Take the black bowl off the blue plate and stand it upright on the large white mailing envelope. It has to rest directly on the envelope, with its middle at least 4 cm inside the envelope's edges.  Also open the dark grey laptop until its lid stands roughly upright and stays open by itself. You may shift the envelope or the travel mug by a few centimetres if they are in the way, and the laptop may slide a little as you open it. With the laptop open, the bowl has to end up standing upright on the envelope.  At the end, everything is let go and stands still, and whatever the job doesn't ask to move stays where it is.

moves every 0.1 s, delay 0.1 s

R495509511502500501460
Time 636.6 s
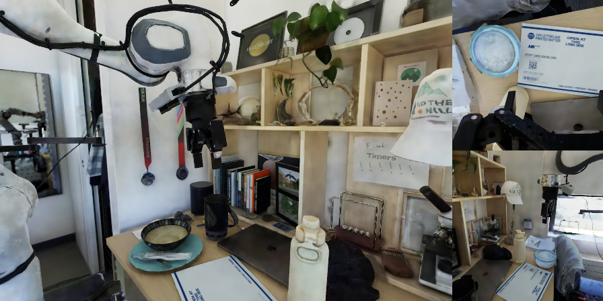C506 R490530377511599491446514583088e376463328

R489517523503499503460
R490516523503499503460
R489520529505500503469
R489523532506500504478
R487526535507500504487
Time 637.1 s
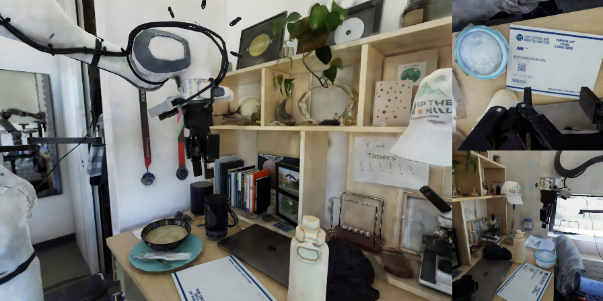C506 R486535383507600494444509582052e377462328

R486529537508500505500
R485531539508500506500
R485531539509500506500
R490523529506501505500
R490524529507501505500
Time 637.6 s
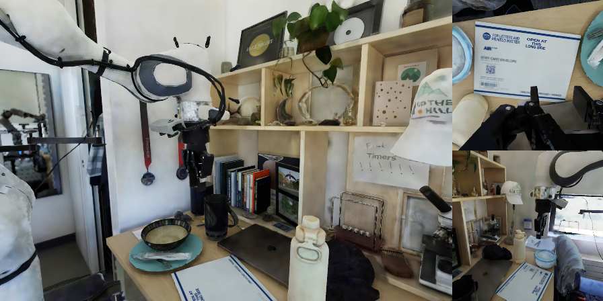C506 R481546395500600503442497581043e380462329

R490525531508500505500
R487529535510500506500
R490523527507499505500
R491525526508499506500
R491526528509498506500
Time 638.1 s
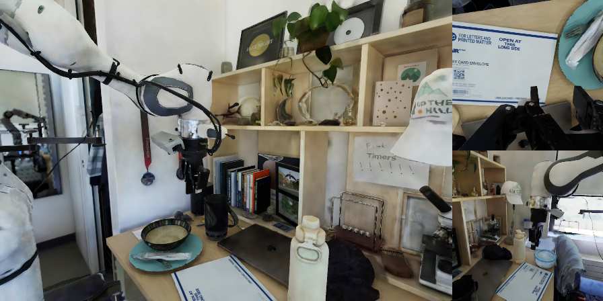C506 R476555406493599512443486581043e385460331

R489530533510498507500
R492524525508498505500
R492526526508498506500
R491527528509497506500
R489531532510497507500
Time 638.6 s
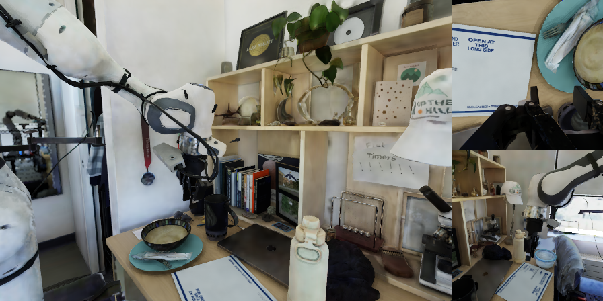C506 R471564416485597521443474578043e391459334

R492525524508498505500
R492527525508498505500
R492529526509498506500
R490533530510498506500
R494527523507498505500
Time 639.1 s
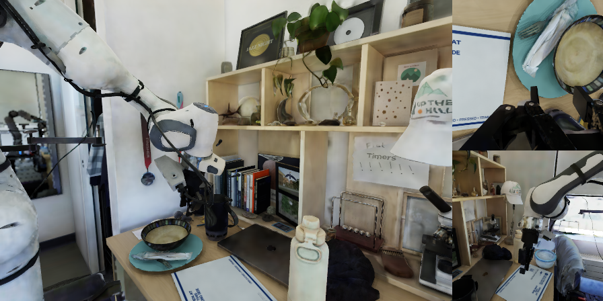C506 R466574425476592531445461574043e398459340

R494528521506498504500
R495526521506498504500
R495524521507498503500
R497522519506498503500
R500516514504499502500
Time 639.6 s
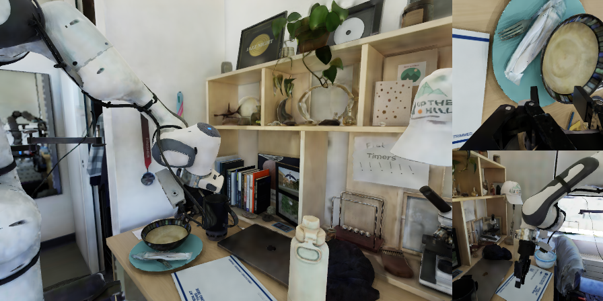C506 R461584433469587538446451569043e405459348

R501513512503499501500
R503510511
R503509511
R503509511
R503509510502500500500
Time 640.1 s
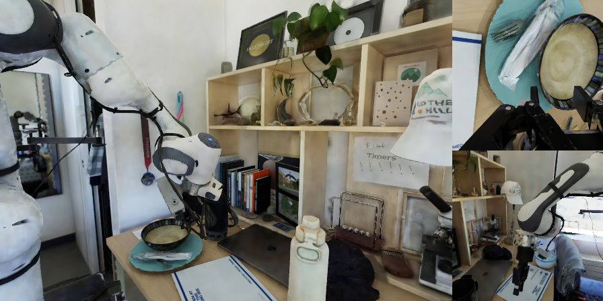C506 R459588435467586539447449568043e407460352

R503509510
R503509510
R503508509
R504505508
R505503507
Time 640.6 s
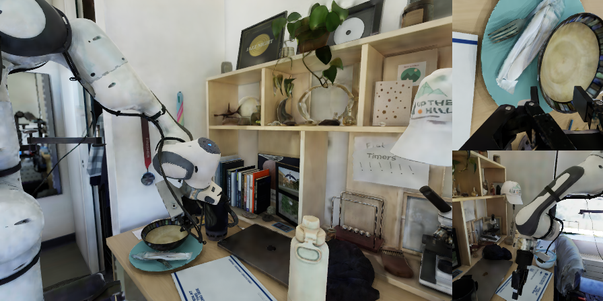C506 R458591437466585540447448567043e409460354

R505501507
R505500506
R505500506
R504500505
R503501503
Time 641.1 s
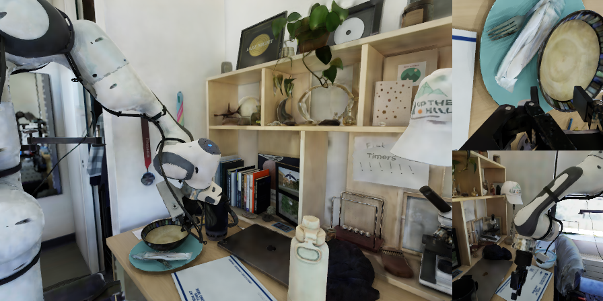C506 R459592438467585540447448567043e409460355

R502501502
hold
hold
hold
hold
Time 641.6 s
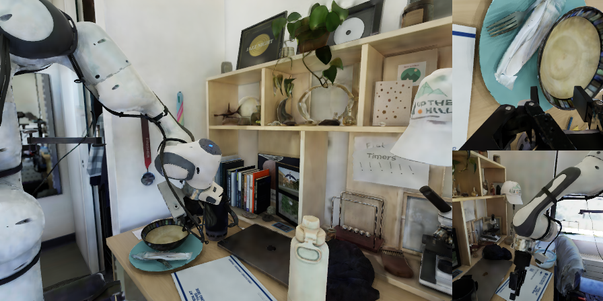C506 R460592439467585540447448567043e410461356

hold
R497510503501500500500
R494521507
R490535511
R488543513500499500500
R490537510
R491533510
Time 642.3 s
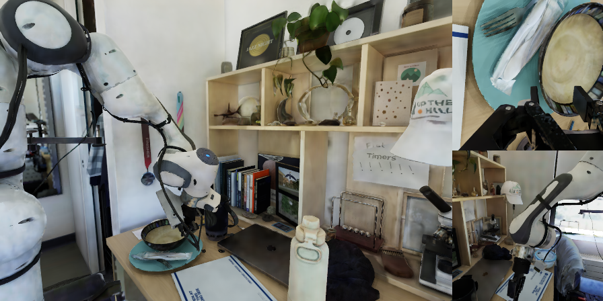C506 R457600442467584542447446566043e413462362

R494527511
R495523512501500499500
R495520511
R496518509
R497514508
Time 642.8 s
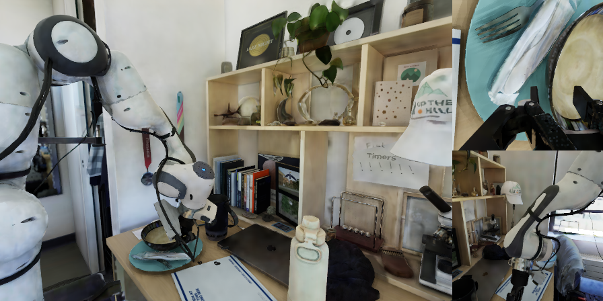C506 R454609445467584542447446565043e416465370

R498512507
R498509506
R498508506
R498508505
R497508506
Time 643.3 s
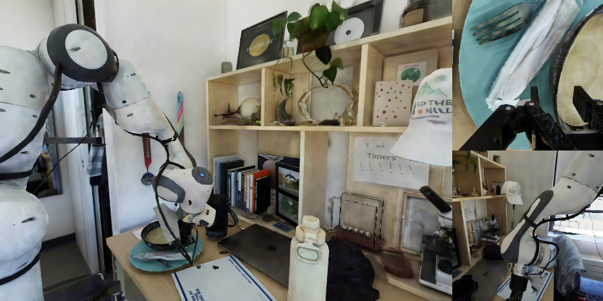C506 R453613447467584542447446565043e418467374

R498507504
R499505503500500499460
R500503502500500499460
R500501502500500500460
R500500502500500500469
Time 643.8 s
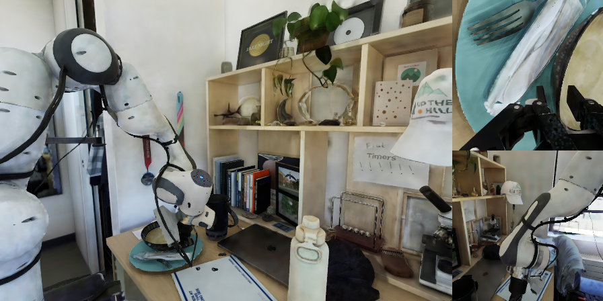C506 R452615448467584542446446565026e419468376

R499500502500500500479
R499500501500500500488
R500500501500500500492
R500499501500500500493
R500499501500500500493
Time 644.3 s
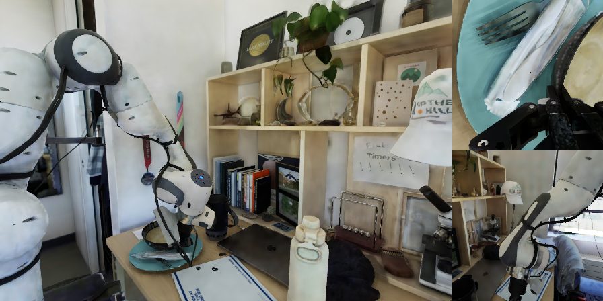C506 R452615448467584542446446565007e419468376

hold
hold
hold
hold
hold
hold
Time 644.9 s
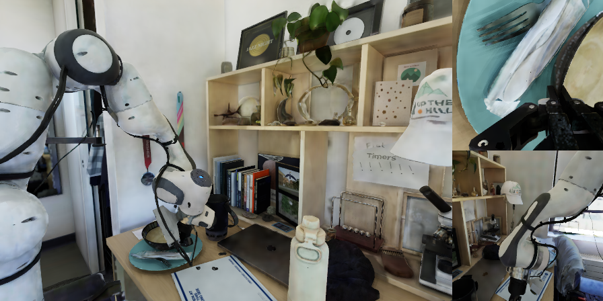C506 R452615449467585542446447565007e419468376

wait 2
R501491498
R502482496
R507471489
R511461483
R515456473501502501493
R516454466502503502492
R510459467502503502492
